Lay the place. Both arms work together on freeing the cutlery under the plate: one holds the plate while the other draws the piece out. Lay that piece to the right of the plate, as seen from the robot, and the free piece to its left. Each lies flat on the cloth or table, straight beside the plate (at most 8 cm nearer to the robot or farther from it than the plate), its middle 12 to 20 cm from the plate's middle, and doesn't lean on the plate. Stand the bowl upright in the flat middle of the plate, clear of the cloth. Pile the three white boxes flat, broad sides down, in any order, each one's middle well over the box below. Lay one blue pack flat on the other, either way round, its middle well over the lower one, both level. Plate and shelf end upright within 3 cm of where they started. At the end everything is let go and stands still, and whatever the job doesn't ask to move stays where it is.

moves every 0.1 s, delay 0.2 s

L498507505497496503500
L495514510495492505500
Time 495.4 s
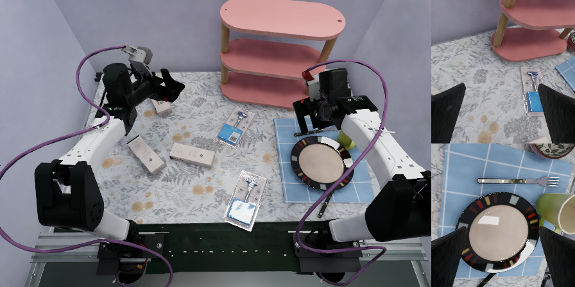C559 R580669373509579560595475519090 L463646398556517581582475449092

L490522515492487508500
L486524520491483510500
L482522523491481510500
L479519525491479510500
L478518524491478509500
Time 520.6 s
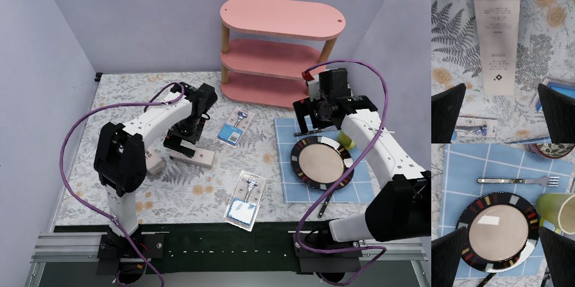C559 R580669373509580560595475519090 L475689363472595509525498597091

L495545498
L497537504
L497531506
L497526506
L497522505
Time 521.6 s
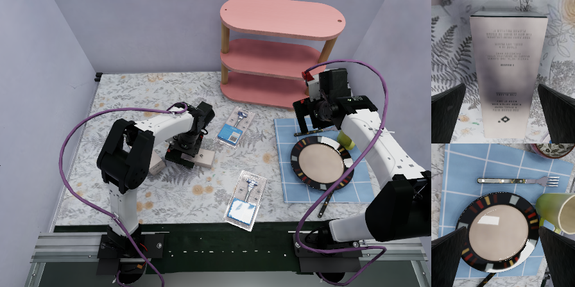C559 R580669373509580560595475519090 L472709361471595508524500597091

L500500497
L500500497
L500500497
L500500497
L500500497
L500500498
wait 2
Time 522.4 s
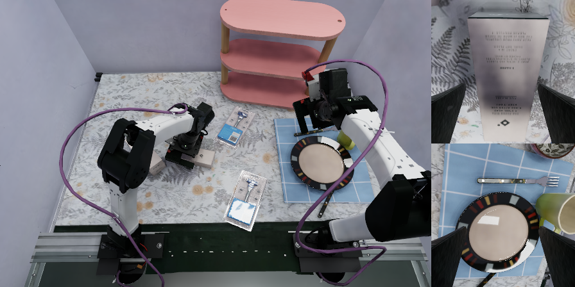C559 R580669373509580560595475519090 L472709361471595507524501597091

hold
hold
hold
hold
L500500500500500500460
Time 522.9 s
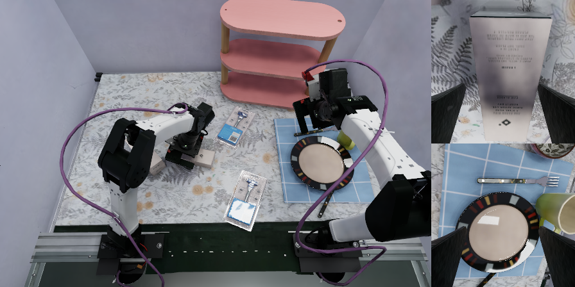C559 R580669373509580560595475519090 L472709361471595506524501597091

L500500500500500500460
L500500500500500500460
L499500499500500500460
L499500499500500500460
L499500499500500500460
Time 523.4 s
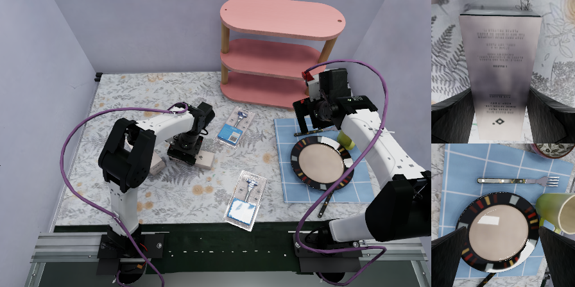C559 R580669373509580560595475519090 L473709361471596506525501597056

L500488499
L501477499
L499461500500501500490
L497450502501502500490
L484439507501506500490
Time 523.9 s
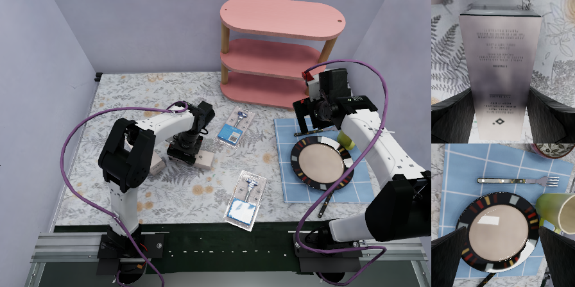C559 R580669373509580560595475519090 L473706361471595505525502597056

L470431512501510501490
L455430518502515501490
L446432520502519501490
L444449511501523501490
L446462504501525502490
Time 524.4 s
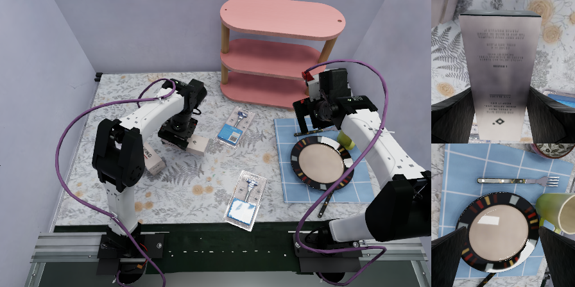C559 R580669373509580560595475519090 L465686369473596508534502594056

L455474498502523501490
L459482492503523500490
L460489487504522499490
L461493487505521498490
L462500490506520498490
